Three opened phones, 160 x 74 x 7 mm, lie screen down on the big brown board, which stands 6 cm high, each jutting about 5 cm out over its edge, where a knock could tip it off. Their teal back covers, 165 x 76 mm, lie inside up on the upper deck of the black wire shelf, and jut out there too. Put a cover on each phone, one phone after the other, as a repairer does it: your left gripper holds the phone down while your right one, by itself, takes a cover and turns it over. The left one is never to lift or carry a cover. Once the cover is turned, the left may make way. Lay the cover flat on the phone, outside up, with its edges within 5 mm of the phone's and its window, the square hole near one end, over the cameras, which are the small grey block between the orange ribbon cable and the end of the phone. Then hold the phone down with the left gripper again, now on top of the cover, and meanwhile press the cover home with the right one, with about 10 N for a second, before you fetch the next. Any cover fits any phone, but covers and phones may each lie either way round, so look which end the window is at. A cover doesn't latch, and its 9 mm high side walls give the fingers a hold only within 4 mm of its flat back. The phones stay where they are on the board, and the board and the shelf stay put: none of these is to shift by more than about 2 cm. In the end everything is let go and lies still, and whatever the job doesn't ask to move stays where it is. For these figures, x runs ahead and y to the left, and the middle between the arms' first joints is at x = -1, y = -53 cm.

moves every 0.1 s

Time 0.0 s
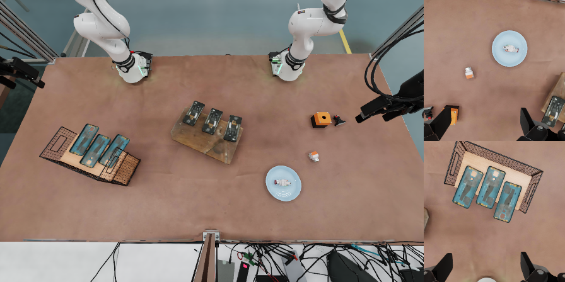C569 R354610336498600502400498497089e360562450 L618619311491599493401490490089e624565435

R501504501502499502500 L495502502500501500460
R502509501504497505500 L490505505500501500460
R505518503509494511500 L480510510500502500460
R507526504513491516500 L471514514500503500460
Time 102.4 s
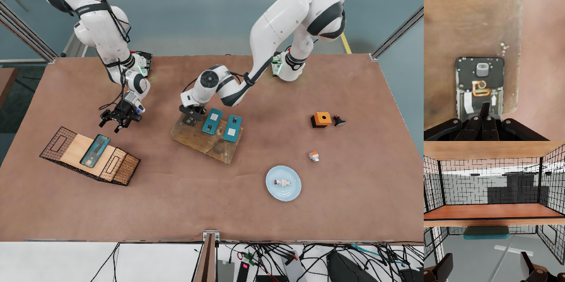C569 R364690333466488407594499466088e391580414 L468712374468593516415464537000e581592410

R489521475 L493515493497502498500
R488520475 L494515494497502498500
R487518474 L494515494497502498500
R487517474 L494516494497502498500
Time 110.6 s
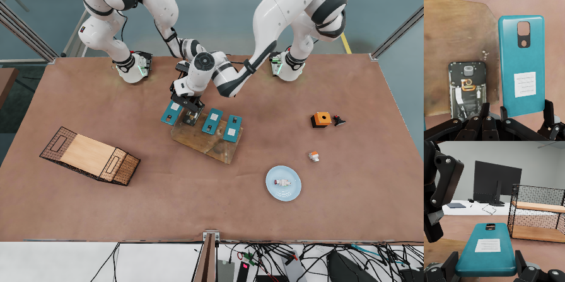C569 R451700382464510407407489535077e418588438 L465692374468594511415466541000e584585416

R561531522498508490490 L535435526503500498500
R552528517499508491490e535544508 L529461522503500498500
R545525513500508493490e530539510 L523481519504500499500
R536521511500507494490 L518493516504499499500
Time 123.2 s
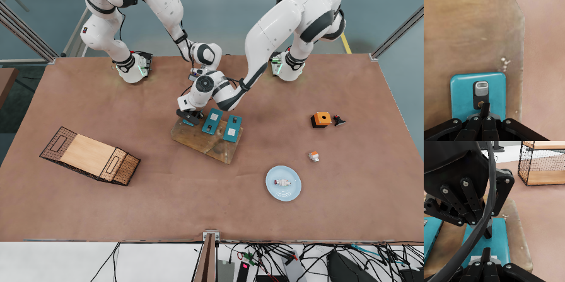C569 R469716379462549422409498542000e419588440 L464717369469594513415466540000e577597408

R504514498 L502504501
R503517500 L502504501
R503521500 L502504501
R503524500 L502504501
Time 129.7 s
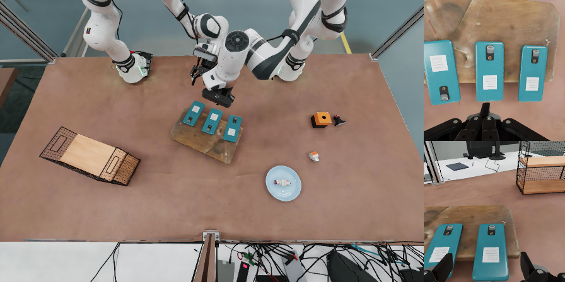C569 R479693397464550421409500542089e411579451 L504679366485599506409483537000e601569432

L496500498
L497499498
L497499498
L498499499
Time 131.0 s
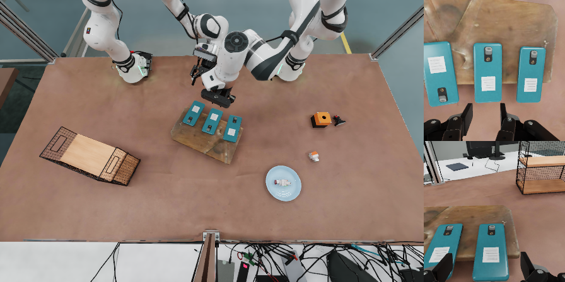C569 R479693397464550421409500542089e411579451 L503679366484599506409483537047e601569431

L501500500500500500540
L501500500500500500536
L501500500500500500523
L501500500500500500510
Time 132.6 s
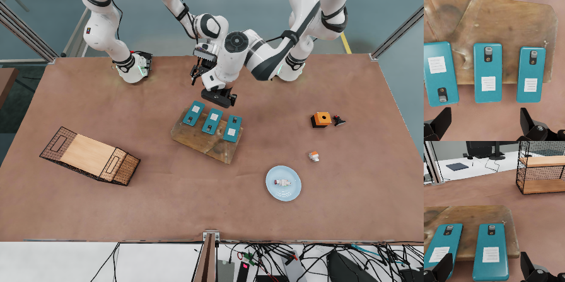C569 R479693397464550421409500542089e411579451 L503679366484598506409483537089e601569431

done
